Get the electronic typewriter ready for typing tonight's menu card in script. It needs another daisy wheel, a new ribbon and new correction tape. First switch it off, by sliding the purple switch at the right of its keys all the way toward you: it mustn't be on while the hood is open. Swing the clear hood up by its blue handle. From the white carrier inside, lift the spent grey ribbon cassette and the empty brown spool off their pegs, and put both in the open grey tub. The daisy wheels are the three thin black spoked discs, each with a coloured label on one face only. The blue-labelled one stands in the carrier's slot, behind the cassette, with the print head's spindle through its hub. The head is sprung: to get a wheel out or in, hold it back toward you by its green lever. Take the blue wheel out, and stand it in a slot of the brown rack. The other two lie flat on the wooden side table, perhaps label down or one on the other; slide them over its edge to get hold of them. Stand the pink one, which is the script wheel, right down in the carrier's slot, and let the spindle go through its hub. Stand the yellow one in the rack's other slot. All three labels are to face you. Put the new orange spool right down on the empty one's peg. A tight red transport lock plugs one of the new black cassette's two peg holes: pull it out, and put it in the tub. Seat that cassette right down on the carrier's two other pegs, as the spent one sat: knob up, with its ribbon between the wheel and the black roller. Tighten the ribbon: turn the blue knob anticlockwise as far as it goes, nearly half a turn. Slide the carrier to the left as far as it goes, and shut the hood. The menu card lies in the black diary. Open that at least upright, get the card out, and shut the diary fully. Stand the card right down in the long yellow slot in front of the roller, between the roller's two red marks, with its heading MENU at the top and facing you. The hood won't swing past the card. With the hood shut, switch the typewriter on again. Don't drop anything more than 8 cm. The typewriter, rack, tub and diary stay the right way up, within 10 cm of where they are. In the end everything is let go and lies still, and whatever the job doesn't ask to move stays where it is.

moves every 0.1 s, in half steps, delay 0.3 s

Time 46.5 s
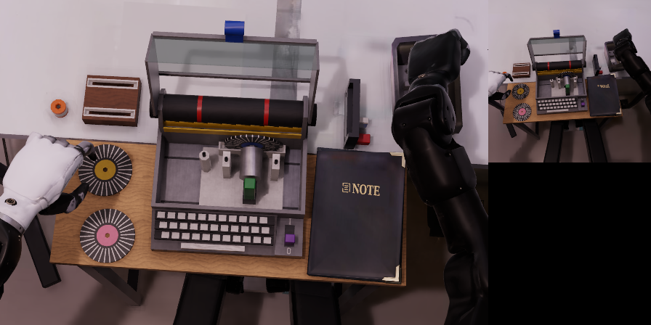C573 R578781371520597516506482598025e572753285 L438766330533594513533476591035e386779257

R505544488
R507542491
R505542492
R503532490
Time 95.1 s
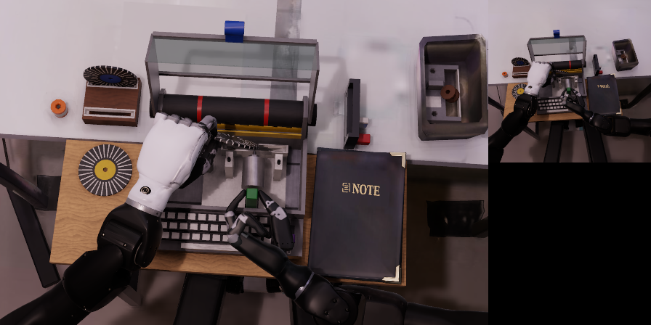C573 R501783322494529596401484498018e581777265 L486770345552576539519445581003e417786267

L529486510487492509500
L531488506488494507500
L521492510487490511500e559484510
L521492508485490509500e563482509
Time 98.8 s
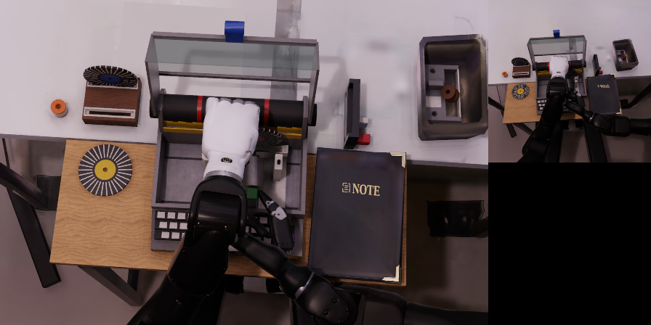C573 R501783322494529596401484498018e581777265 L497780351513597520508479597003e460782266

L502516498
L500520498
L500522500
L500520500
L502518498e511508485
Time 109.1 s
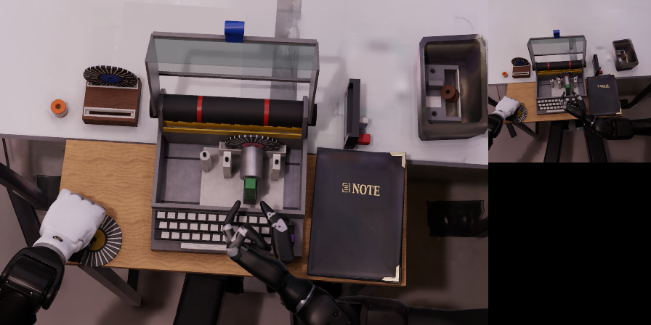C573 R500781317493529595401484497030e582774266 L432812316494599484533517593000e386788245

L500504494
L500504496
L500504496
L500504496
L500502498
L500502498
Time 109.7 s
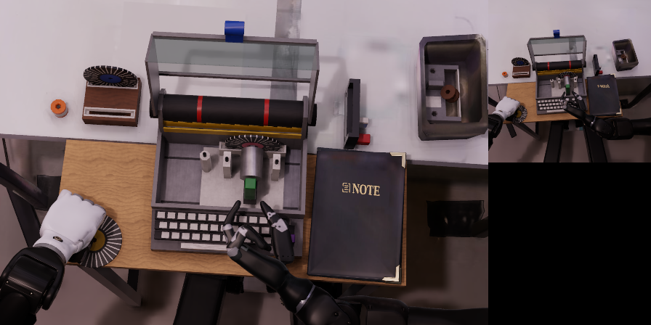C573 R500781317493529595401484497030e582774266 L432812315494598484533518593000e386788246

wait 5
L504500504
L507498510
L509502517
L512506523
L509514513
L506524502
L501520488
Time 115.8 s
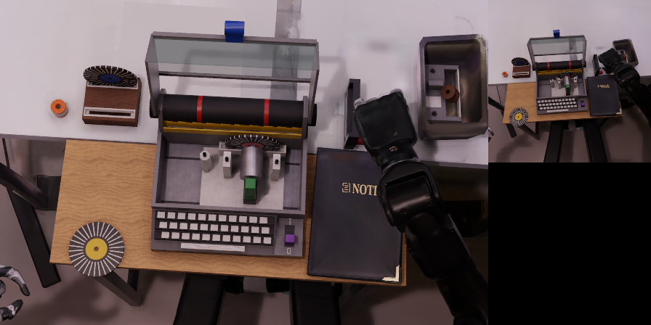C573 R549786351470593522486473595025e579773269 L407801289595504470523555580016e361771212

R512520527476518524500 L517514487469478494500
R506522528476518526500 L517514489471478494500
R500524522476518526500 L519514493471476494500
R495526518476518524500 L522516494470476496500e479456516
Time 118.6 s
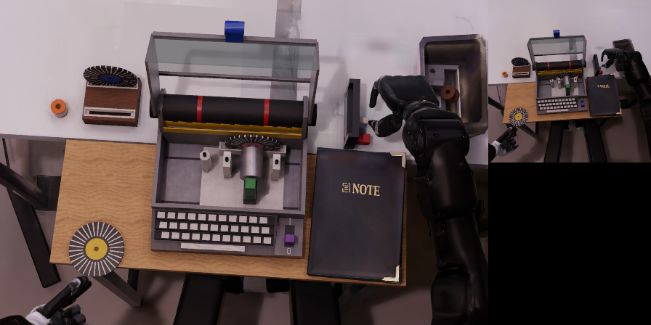C573 R554797358444583502514507599024e570765279 L429817293567513573488599494016e363768236

hold
L503500510496498500500
L505502518492498501500
L506498522494498500500
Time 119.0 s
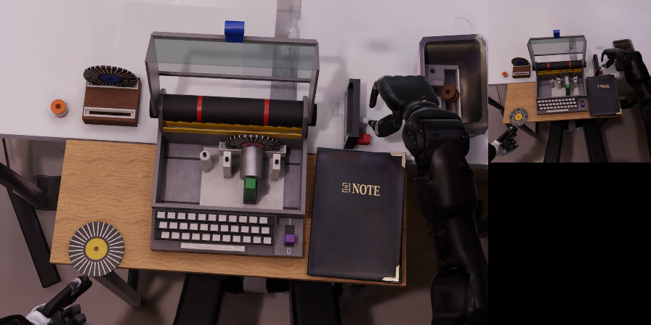C573 R554797358444583502514507599024e570765279 L428816294567512573488599494016e363767237

L507498516e501476534
L505498514498500502500e499468538
L501496518496500504500
L502494522496498502500
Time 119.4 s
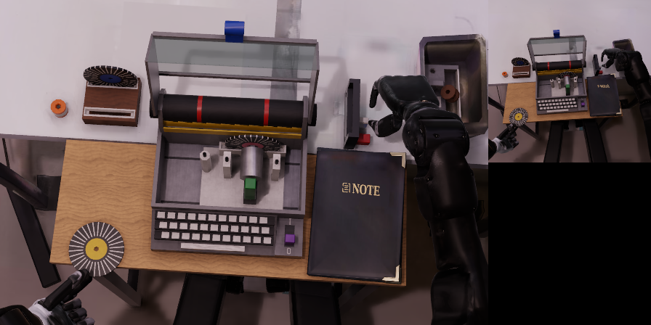C573 R554797358444583502514507599024e570765279 L430817296566515574489599489016e364766241

L503496520496498502500
L505498512e504478528
L504498506e500478522
L500498504
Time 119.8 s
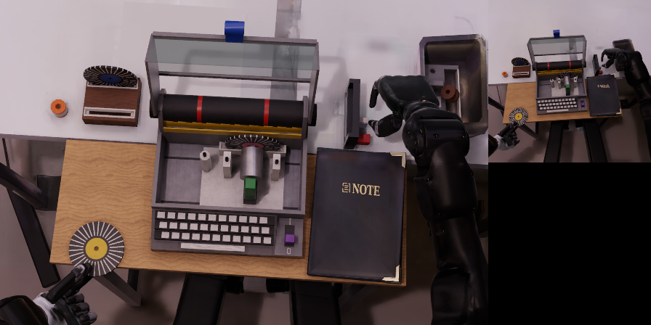C573 R554797358444583502514507599024e570765279 L429817298564519574487598486016e365763246

L498498504
hold
hold
L498500500500500500481
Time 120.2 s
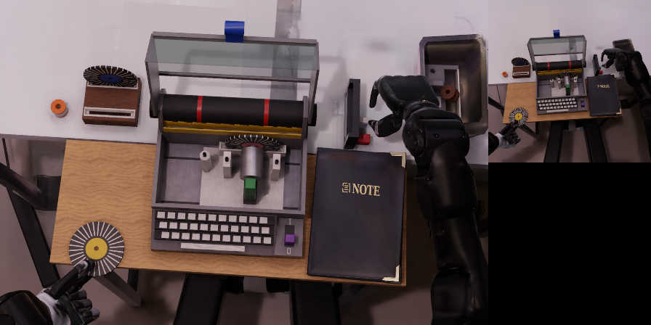C573 R554797358444583502514507599024e570765279 L430817299565519574487598485016e365761249

L498500500500500500481
hold
hold
hold
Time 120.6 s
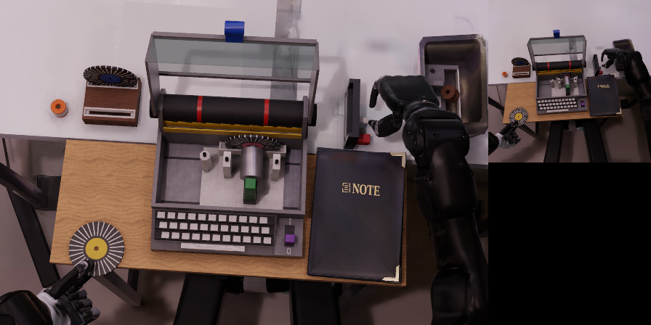C573 R554797358444583502514507599024e570765279 L430817299565519574487598486003e365761249

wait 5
L500482500
L500466500
L498458502506506502500
L496456506512512501500e485452509
L488466501518522503500e476444496
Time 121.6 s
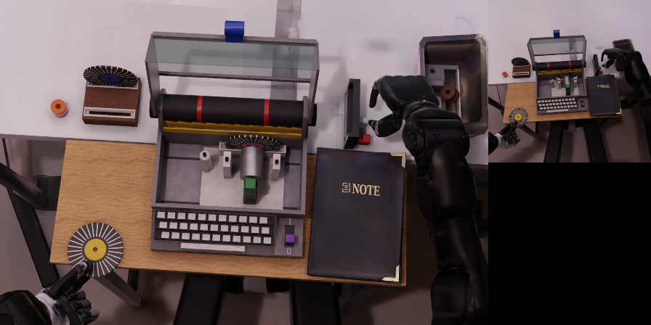C573 R554797358444583502514507599024e570765279 L430815298565521573487598484003e364758249

L478470500524530504500
L472474498525532506500
L470476498525530506500
L468476498525530508500
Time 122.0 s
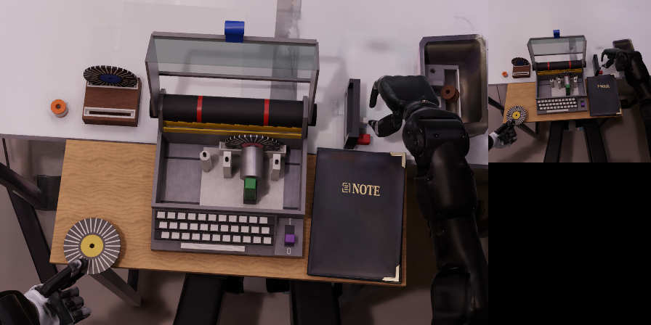C573 R554797358444583502514507599024e570765279 L429807299575512565485599498003e361751248

L468478496525530508500
L468478498525530508500
L468478498525528508500
L468478500525528510500
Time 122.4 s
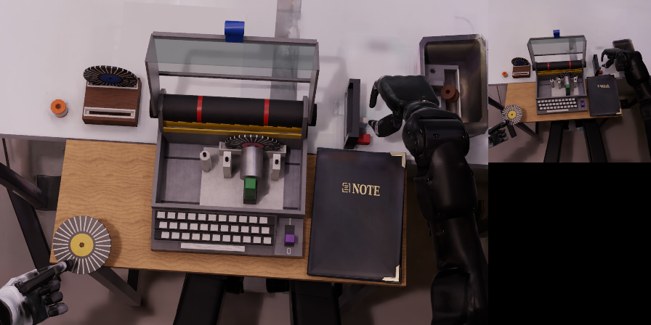C573 R554797358444583502514507599024e570765279 L424802301587504548484596521003e356743243

L468478500525528510500
L468478504525528512500
L470480506525526512500
L473480510525526512500e498468496
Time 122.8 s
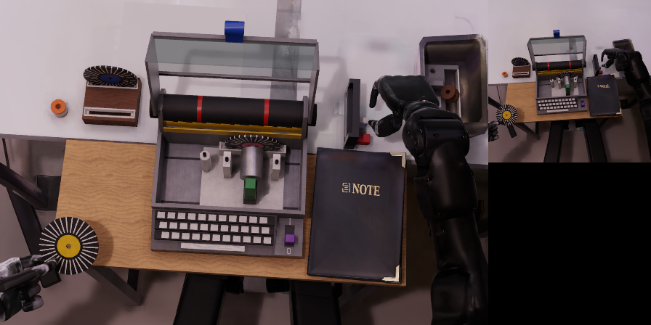C573 R554797358444583502514507599024e570765279 L418797301596502529485590542003e353737238

L473480510525528512500e498470500
L475476516527528512500
L475476520529526512500
L481482519527524512500
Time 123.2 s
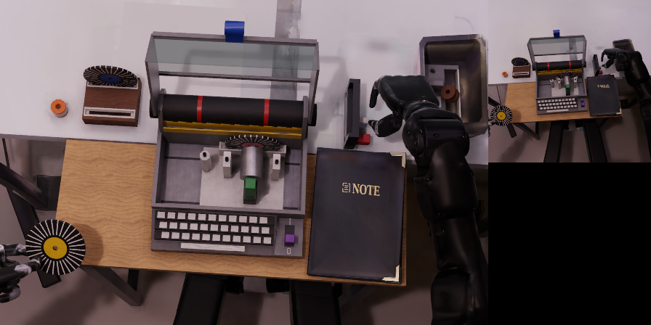C573 R554797358444583502514507599024e570765279 L413794302599508509488580559003e352732236

L485486517523522510500
L491486515519518509500
L493488515515514507500
L497490514515514507500
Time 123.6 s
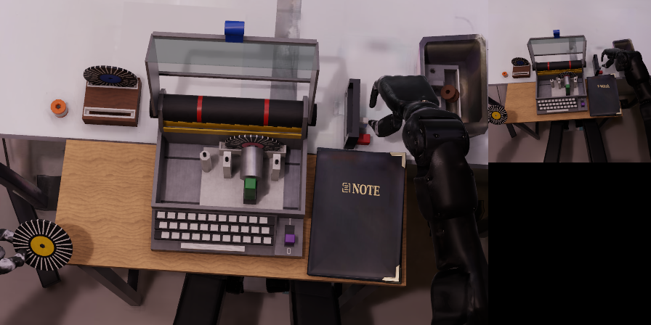C573 R554797358444583502514507599024e570765279 L409790306599516493494567574003e352730236

L497490516517514507500
L497490516515514507500
L501492510510510503500
L504494506506504500500
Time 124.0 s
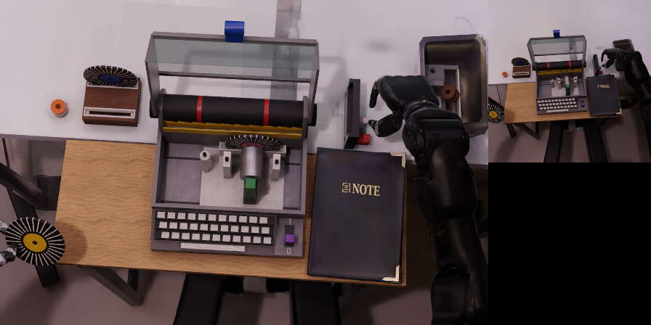C573 R554797358444583502514507599024e570765279 L406788308596523486497560580003e352729237

L508498501
L506498502
L506498502
L506498502
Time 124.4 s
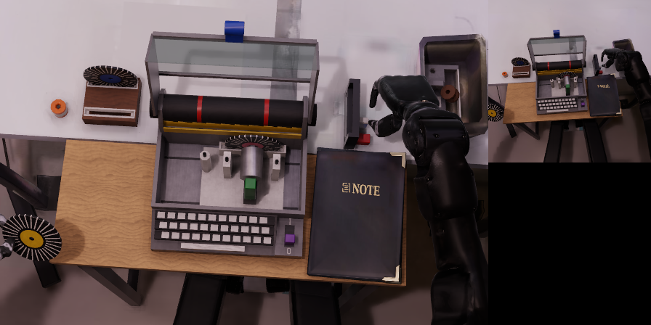C573 R554797358444583502514507599024e570765279 L406787310596525484499557582003e353730237

L504500500
hold
hold
hold
L495496510511512507500
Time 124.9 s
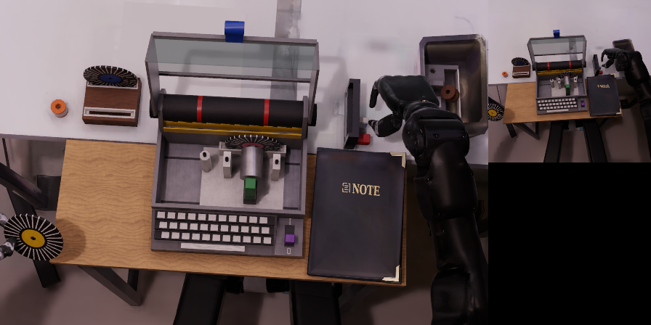C573 R554797358444583502514507599024e570765279 L406787310596525483500556583003e353730238

L490494523521522514500
L489490535525524516500
L491490537527524516500
L495490540527522516500
L497492542525522518500
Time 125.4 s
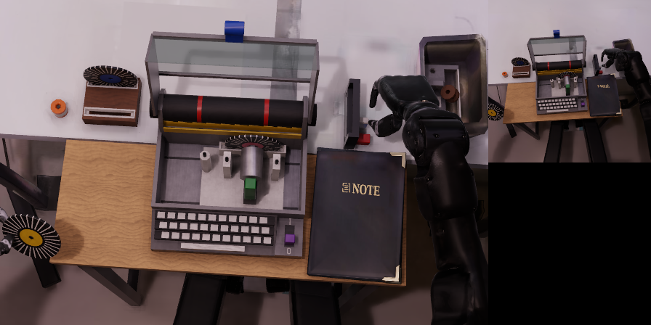C573 R554797358444583502514507599024e570765279 L405787313590535475507546588003e354731240

L501494544526522520500
L504494548528522520500
L508494550528520520500
L510496553526518522500
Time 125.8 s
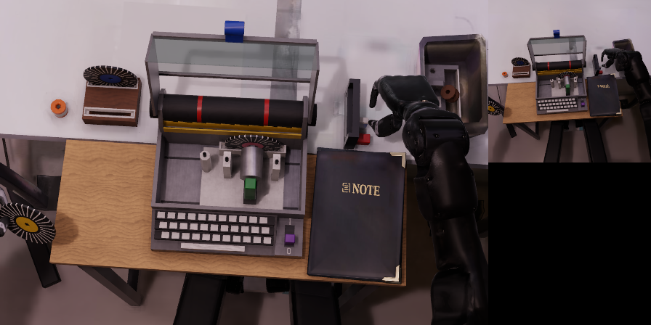C573 R554797358444583502514507599024e570765279 L404785321579553469517531594003e356733246

L516494557526518524500
L521494561526516524500e527524540
L527494562526514524500e529524542
L531496564526512524500
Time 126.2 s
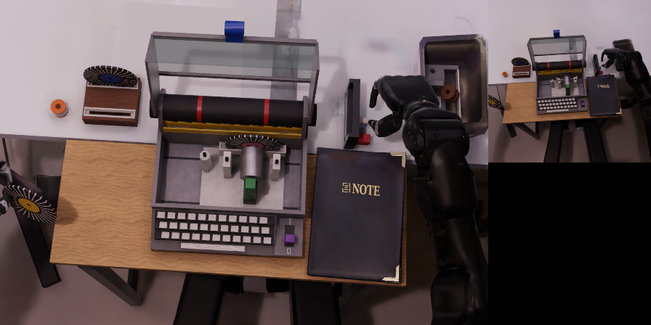C573 R554797358444583502514507599024e570765279 L405785330563572470526517595003e360736253

L535498566524508526500
L539494569526506528500
L545492567524502530500
L549492563522498530500
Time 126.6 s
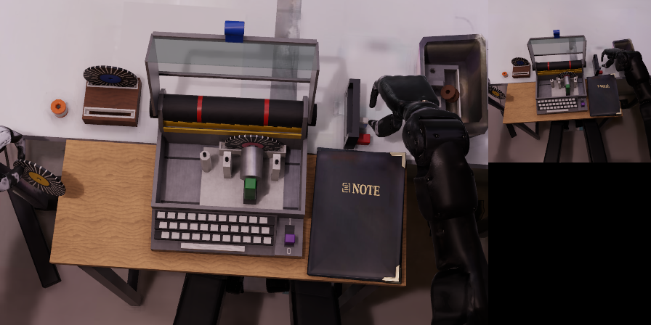C573 R554797358444583502514507599024e570765279 L410785342544587479533506594003e366739261

L537492539515500517500
L543492537513498517500
L540498549518490529500
L554494552520488529500e551512542
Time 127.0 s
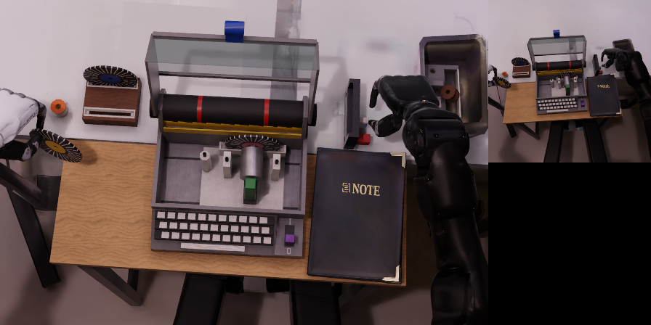C573 R554797358444583502514507599024e570765279 L419784353527596493534498594002e373739270

L561494542518490525500e553516540
L544498525511492515500
L536498519509490513500
L526500520509488515500
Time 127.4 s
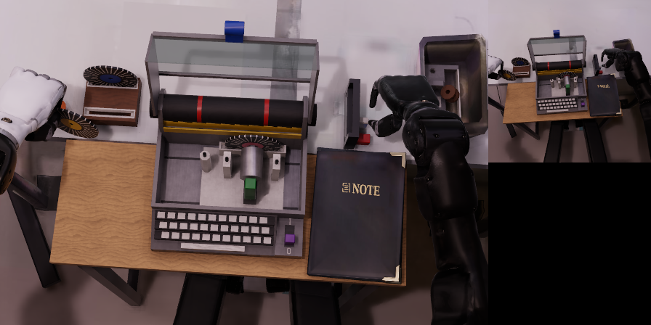C573 R554797358444583502514507599024e570765279 L425784363505600507526492596002e381740276

L525500518509490515500
L525502512507492512500e538576503
L524516502502490502500
L518522501500488504500
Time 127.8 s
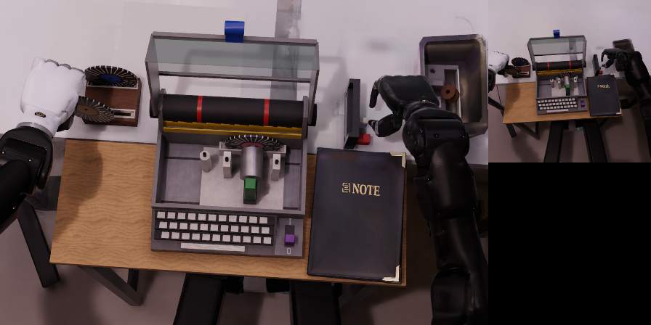C573 R554797358444583502514507599024e570765279 L429782367491598515521487597002e388745280

L516514503502488506500
L520512504504490506500
L518512505504490506500
L514512501500492502500
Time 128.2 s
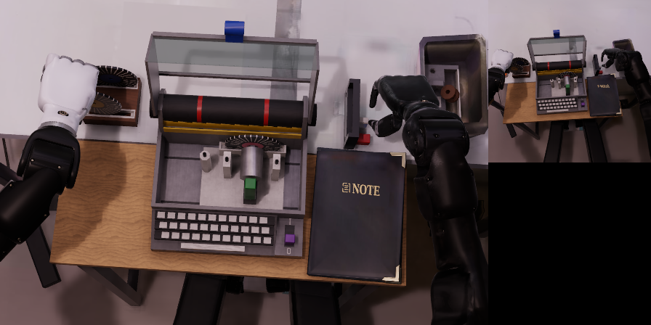C573 R554797358444583502514507599024e570765279 L433783369484597518515484598002e395756281

L508510497
Le508516495
L496502500e506512496
L502506498
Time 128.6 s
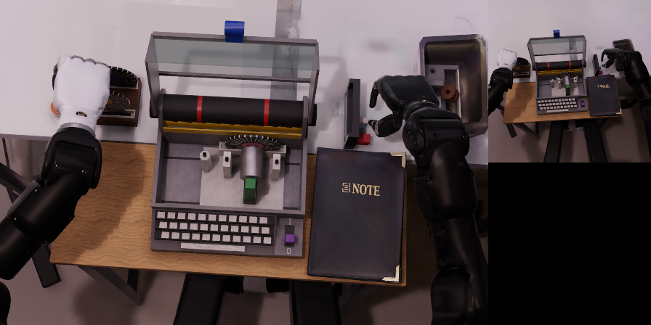C573 R554797358444583502514507599024e570765279 L436784369480596519512483598002e401761281

L500506498
hold
hold
L502504498498496500500
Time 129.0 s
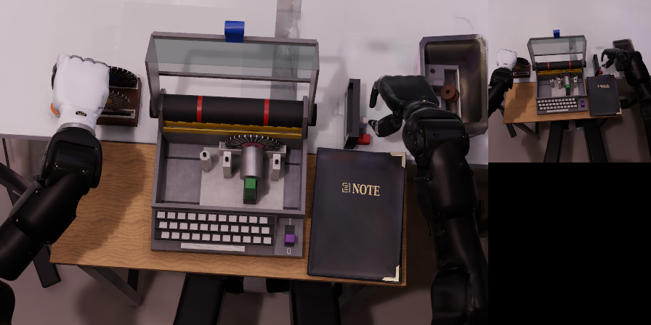C573 R554797358444583502514507599024e570765279 L435784370480596519511482598002e402763281

L506510498496492500500
L508516497498492500500
L506522500e527536490
L504518498e523534488
L504524496
L502520498
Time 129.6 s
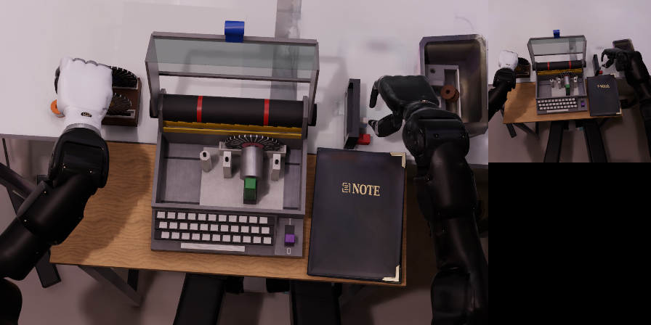C573 R554797358444583502514507599024e570765279 L435786370478596518507483598002e405765281

L500518500
L500510500e521528488
L500510500e527532488
L506518498
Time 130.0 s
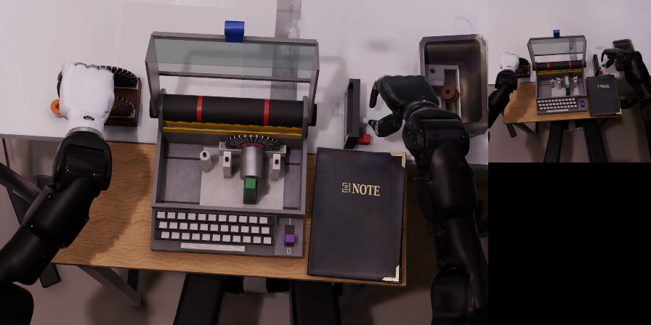C573 R554797358444583502514507599024e570765279 L436790369480597516506485599002e408769279

L504520498
L500514500
L500508500e518518493
L502506498e518516493
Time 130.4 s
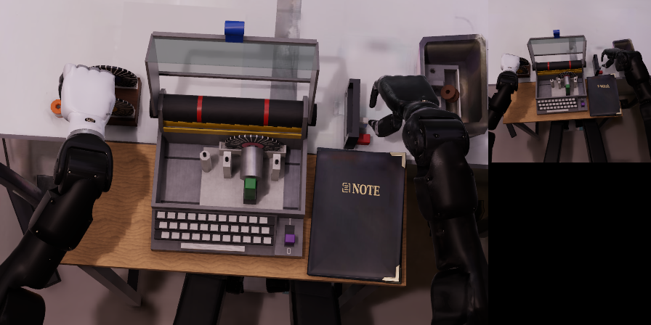C573 R554797358444583502514507599024e570765279 L436792369480597516506485599002e411773277

L504508496
L502506498
L502506498
L502504498
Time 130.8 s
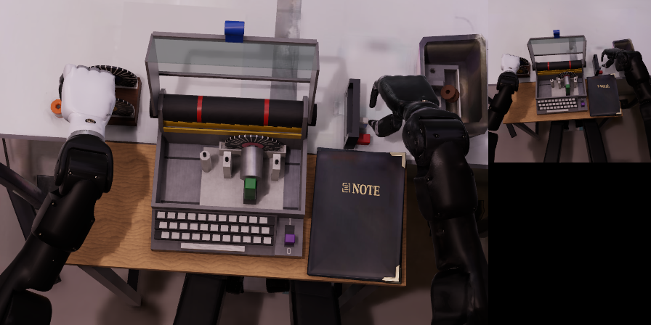C573 R554797358444583502514507599024e570765279 L435792369480596517506484598002e412775277

L502504498
hold
hold
L500502498500500500516
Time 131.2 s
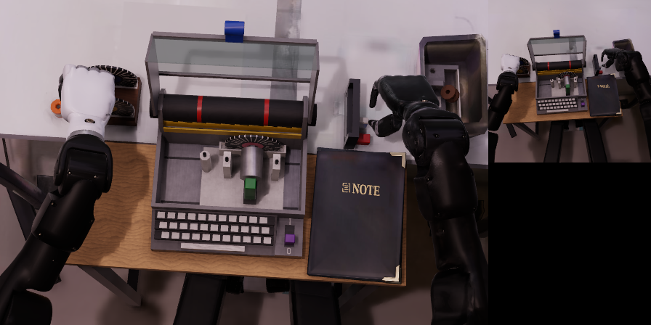C573 R554797358444583502514507599024e570765279 L435793369480596517506484598002e413775276

L500502498498500500516
L500502500498500500509
L500494504
L500492504
L500494502
L500496502
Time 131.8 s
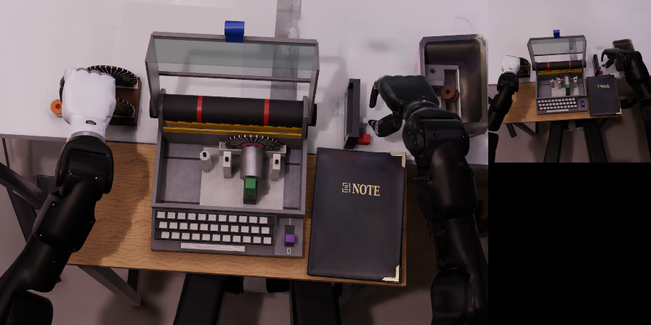C573 R554797358444583502514507599024e570765279 L435794369479597515506486599010e413775276

L498480502
L496464502
L498456502
L496458502e510496505
L498474502e514504501
L502492500
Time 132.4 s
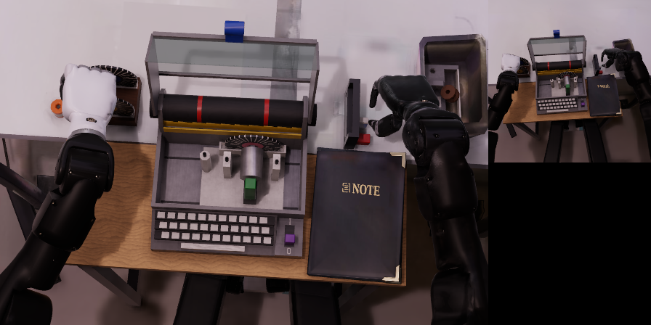C573 R554797358444583502514507599024e570765279 L436789369479597516506485599010e413774277

L504502498
hold
hold
hold
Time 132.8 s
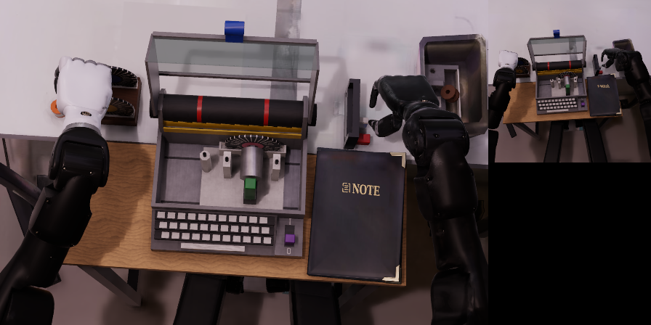C573 R554797358444583502514507599024e570765279 L435786369480597516506485599010e414774278

L472496500496500496527
L442490500493500492527
L420500506491500489513
L414518508487498487500
L438520507489498491500
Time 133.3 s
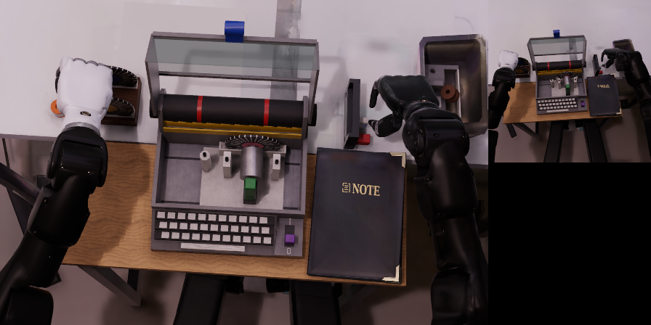C573 R554797358444583502514507599024e570765279 L433785369482597514508487599033e412773278

L458528507493498490500
L473536510493500488500
L474540506491500491500
L478532506493500492500
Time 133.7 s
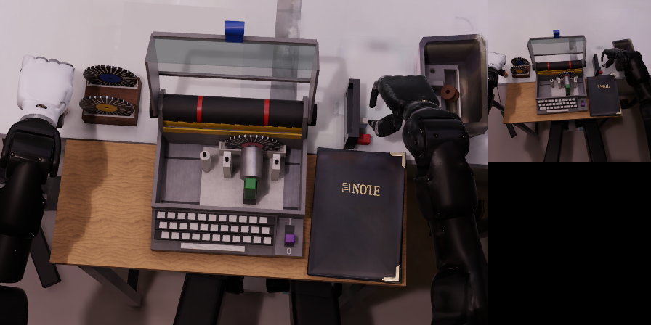C573 R554797358444583502514507599024e570765279 L421790370490599507507494600034e406771277

L486514505
L490510503498500496500
L494512504498500494500
L492514505498498494500
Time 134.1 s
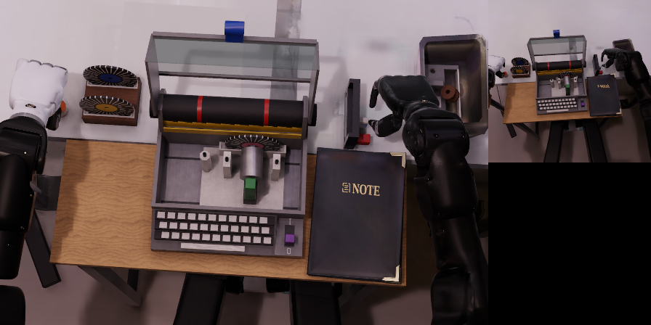C573 R554797358444583502514507599024e570765279 L417797371494600502507499600034e405770278

L494512504498500496500
L496510502498500496500
L496510502498500494500
L496512504
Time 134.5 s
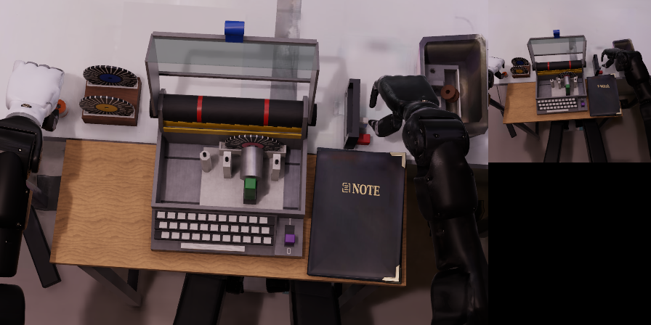C573 R554797358444583502514507599024e570765279 L416800371497600500507501600034e405769278

L496506504
hold
L502496502
L502496502
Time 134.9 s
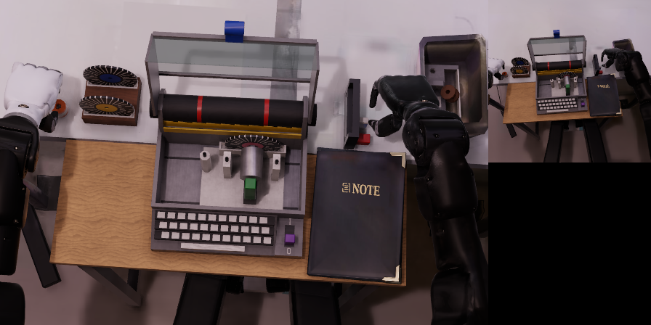C573 R554797358444583502514507599024e570765279 L415803372499600498507502600034e405769278

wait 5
L498512500
L498522498
L498528496
L500526496
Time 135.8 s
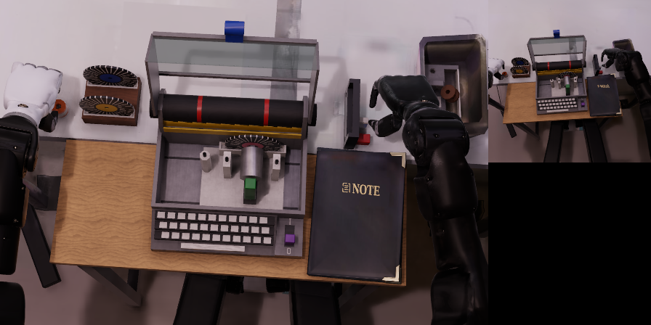C573 R554797358444583502514507599024e570765279 L415803372499600499507501600034e405769278

L502524496
L502522496
L502522496
L500522496
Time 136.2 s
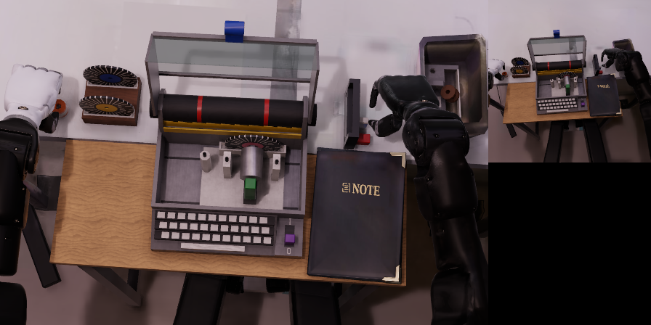C573 R554797358444583502514507599024e570765279 L415806372501600500507500600034e406769278

L500520496
L500514496
L500508496
L500506498
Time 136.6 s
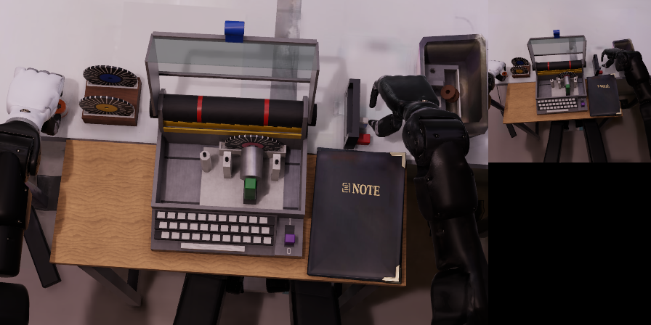C573 R554797358444583502514507599024e570765279 L415808372501600500507500600034e407770278

L500506498
L500504498
hold
hold
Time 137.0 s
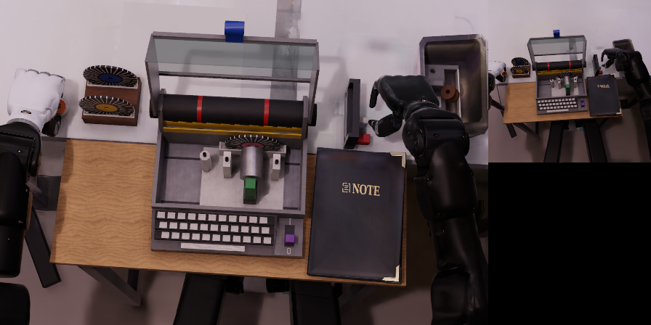C573 R554797358444583502514507599024e570765279 L415809372500600499507501600034e407770278

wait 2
L500500502498500500472
L500498506498500500472
L502496506500500500489
L504496504500500498489
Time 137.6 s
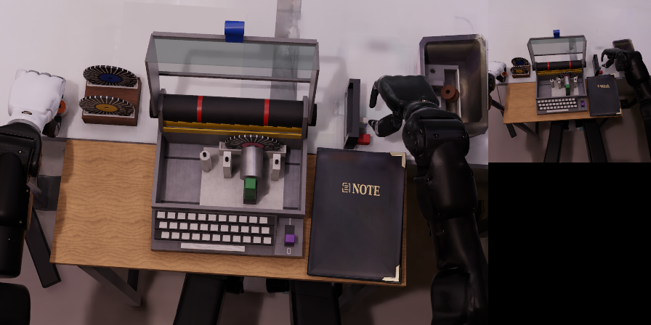C573 R554797358444583502514507599024e570765279 L415810372500600498507502600025e407770278

L502496502500500498489
L502496502
hold
hold
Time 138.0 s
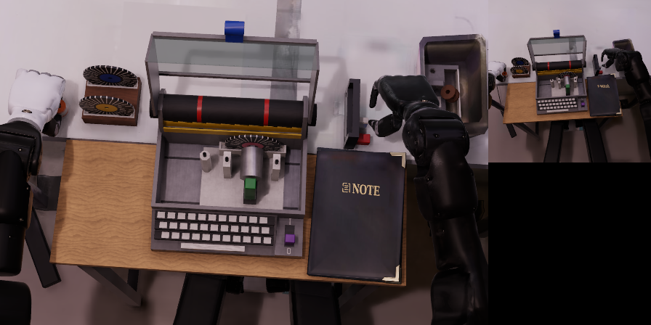C573 R554797358444583502514507599024e570765279 L415810372500600498507502600025e407769279

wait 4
L498480500
L496460500
L498448496504504500490
L491446493504506500490
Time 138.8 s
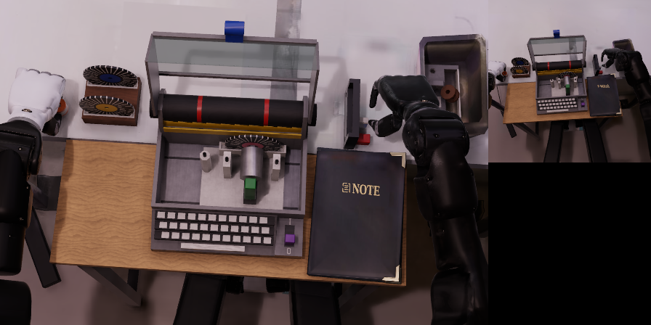C573 R554797358444583502514507599024e570765279 L416809372500600497507503600025e407769279

L498440470504514500490
L502434450504520502490
L519432436506524502490
L533436429506526502490e443506466
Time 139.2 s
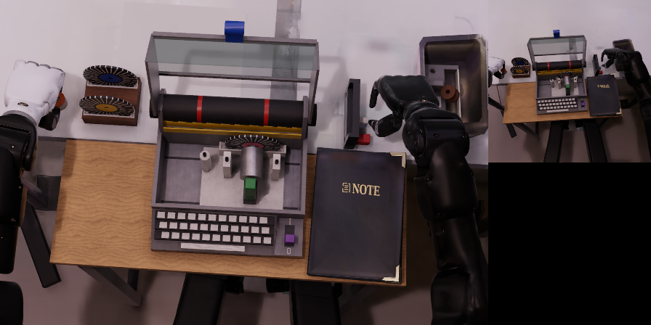C573 R554797358444583502514507599024e570765279 L418798370501600498514502599025e403769277

L546456440504524502490e460500477
L543474455502518504490
L551482460500516502490
L538490473500510500490
